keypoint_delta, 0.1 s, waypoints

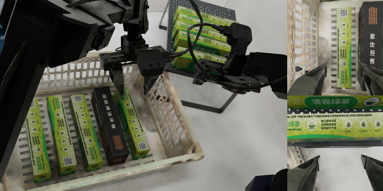R 320 560 487, 6 87 50, 100 -2 -8, 69. L 135 600 455, 21 91 -35, -94 9 -33, 52. Camera 713, 21 78 58, 97 -26 0

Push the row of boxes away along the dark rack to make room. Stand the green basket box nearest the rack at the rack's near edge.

R501496500498496505498500505 L498504500505498497496501496
